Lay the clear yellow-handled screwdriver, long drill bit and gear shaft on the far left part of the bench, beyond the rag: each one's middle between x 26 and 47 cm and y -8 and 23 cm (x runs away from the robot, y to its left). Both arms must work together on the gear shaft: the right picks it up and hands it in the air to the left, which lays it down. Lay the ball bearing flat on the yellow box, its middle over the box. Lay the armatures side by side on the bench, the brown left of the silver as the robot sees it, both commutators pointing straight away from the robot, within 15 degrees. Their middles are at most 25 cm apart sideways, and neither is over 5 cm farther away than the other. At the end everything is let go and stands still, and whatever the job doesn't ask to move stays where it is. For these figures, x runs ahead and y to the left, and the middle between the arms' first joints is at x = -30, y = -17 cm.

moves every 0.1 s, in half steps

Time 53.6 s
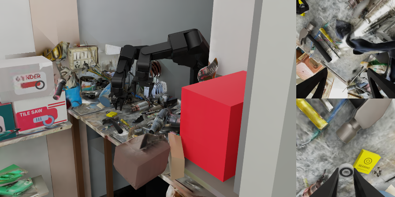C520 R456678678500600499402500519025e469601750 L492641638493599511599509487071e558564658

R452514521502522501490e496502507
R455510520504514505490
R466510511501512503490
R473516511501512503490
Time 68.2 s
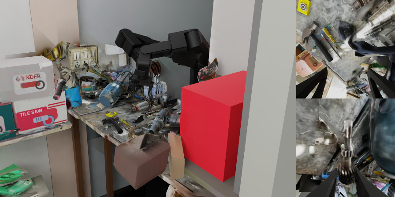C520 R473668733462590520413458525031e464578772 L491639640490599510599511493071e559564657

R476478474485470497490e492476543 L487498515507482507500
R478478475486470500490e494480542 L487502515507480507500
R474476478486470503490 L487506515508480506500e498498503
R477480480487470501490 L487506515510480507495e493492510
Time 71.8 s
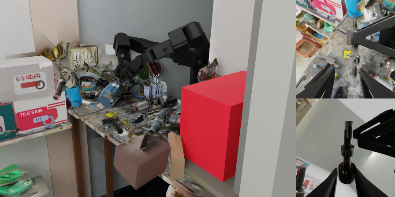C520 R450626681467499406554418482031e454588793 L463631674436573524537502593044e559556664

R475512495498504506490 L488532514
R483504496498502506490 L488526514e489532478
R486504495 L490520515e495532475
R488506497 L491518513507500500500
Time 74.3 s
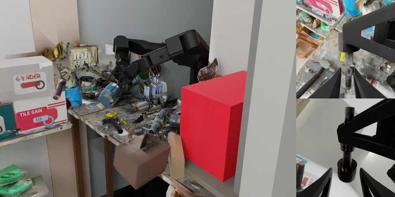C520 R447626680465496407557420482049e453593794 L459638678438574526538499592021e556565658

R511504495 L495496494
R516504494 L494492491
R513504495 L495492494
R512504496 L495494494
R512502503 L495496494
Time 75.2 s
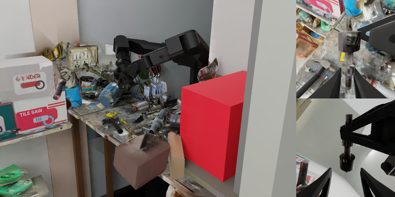C520 R450628687465498406556420481051e452592798 L459639676438575524537500593021e556565658

R519492547512498496500 L508510481497494493490e508514484
R516478526517498492500 L514520469501492488490
R513482513526498491500 L522536447496486481490
R505476506517498497500 L515530452497486486490
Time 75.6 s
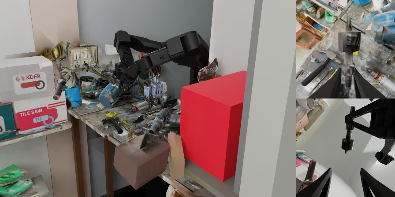C520 R452626691465513407552420469051e454585804 L461642669444581517532502595021e556566657

R505476503515498496500e509470511 L518532452497484486490e507520483
R505488503523500491500e513468506 L525538445496482481490e506524480
R506472499516500494500 L522536447497484483490
R502464497515500496500 L518532445494484484490
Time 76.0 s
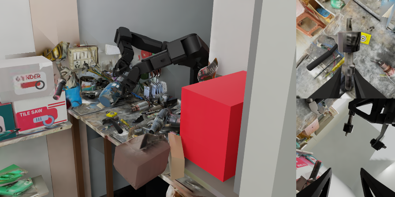C520 R452625693467530411547423457051e457578805 L466648659453588508521502598021e556569655

R503476495519498494500 L522536440492482483490
R496474495515500496500 L522540443492482483490
R491474496508502498500 L524544446492482483490e495526487
R493480496506502499500 L524542444491482482490e495528487
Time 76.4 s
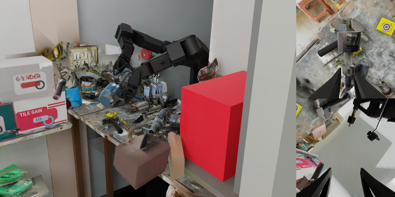C520 R452623693469541414545427449051e459572804 L471655646465593495508508599021e555571654

R497486498507502497500 L520538453493484486490
R498486496 L518532445492482487490
R496486495 L524536439488482485490
R497492498 L523540441488482485490
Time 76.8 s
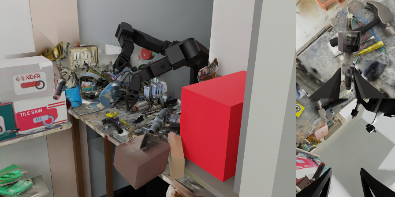C520 R452622692469544416544428447051e460571804 L475661634475596485496515599021e553575653

R497492498 L523544448487484484490
R499492497 L520544449486484485490
R499494497 L518538452487484487490
L520542449486484485490
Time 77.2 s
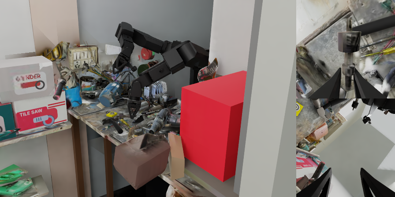C520 R452621692469543415544428447051e461570804 L480668623487595473485525596021e549579654

L520544449486484485490
L519542455487486487490
L514542466490490490490
L507538478492494494490
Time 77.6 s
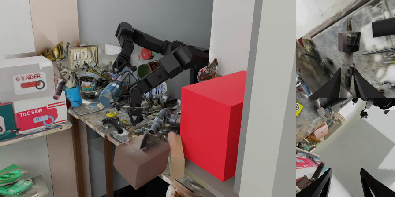C520 R452621692469543415544428447051e461570804 L483675614497594465478534592021e544585654

L505536489496496495490
L506532492496498495490
L504526491
L501520496498498496490
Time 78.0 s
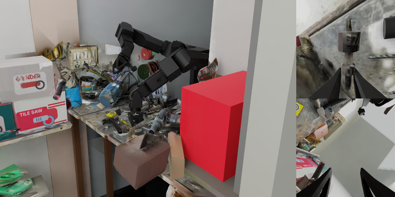C520 R452621692469543415544428447051e461570804 L484680612499593463477536590021e542588654

L500518500
L498520503
L499522504
L502524504
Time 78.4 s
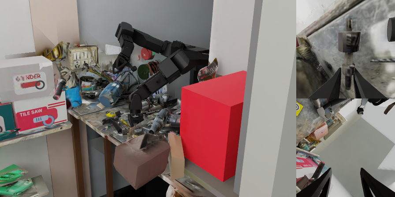C520 R452621692469543415544428447051e461570804 L484682612500593462476537590021e541590655

L499520504
L499514504500502500519
L499508504500502500519
L501508506499500497517
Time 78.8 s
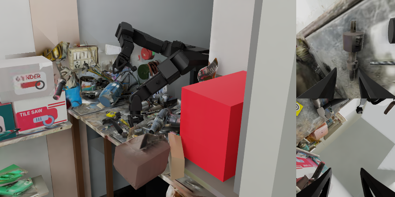C520 R452621692469543415544428447051e461570804 L484683611500593462476537590038e541591655

L501508506
L500508507
L501508506
L505508503
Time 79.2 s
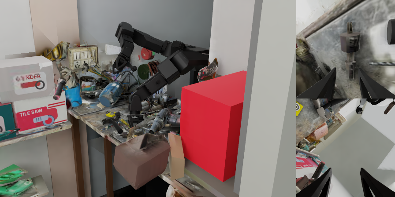C520 R452621692469543415544428447051e461570804 L484683612500592462476537590039e541591655

L502508504
L502506504
L501504503
hold
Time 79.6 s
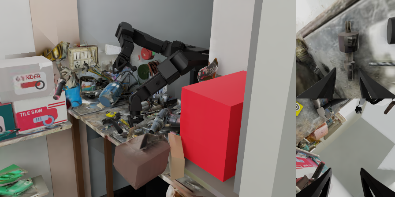C520 R452621692469543415544428447051e461570804 L484684612500592462476537590039e540592655

hold
L501488503
L501476503
L499442509
L494408513501502503500
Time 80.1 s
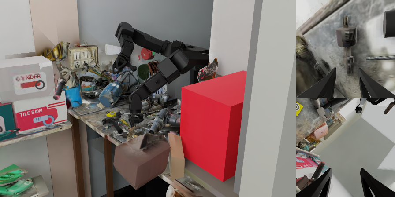C520 R452621692469543415544428447051e461570804 L485680614503593462478537590039e541588656

L490382522503502507500
L495384535505500506500
L502400557511498505500
L502408572514500505500
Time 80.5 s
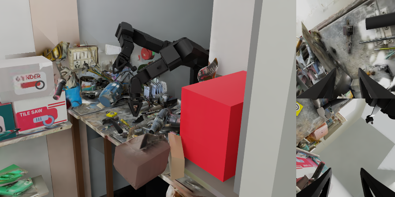C520 R452621692469543415544428447051e461570804 L484660622502594466477534591039e547574658

L502418576514502505500
L500424570511502505500e547458495
L502442550509502504500e542478488
L499460530508502506500
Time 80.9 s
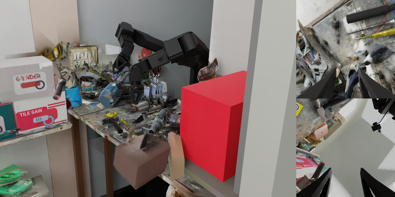C520 R452621692469543415544428447051e461570804 L485650634502596472478528593039e553568658

L500472510
L498476503
L498480503
L499482504
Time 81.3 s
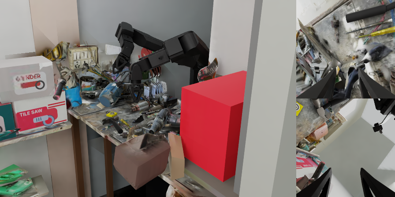C520 R452621692469543415544428447051e461570804 L485648635501596472478527594039e553567658

L499486502
L501494498
hold
hold
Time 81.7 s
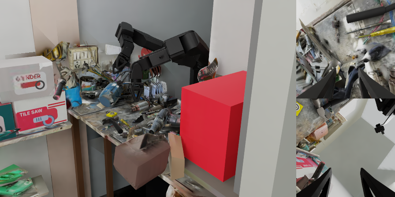C520 R452621692469543415544428447051e461570804 L485647635500596473477527594039e554566658

hold
hold
hold
hold
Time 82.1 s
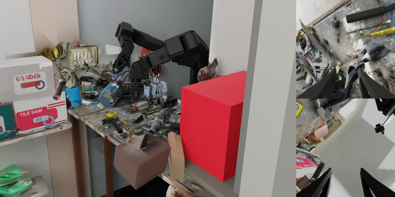C520 R452621692469543415544428447051e461570804 L485647635500596473477527594039e554566658

hold
hold
hold
hold
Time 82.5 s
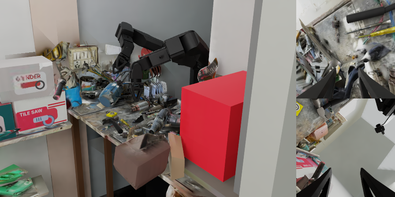C520 R452621692469543415544428447051e461570804 L485647635500596473477527594039e554566658

hold
hold
hold
hold
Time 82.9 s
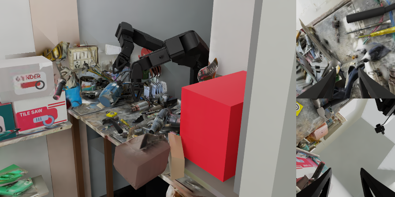C520 R452621692469543415544428447051e461570804 L485647635500596473477527594039e554566658

done
